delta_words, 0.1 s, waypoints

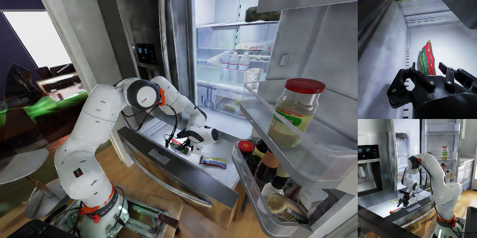R -55 745 740, -60 66 46, 67 10 73, 78. Camera 863, -5 57 82, 100 9 0

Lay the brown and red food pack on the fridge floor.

R right 1 down 32 away 6 tipright 2 open 1
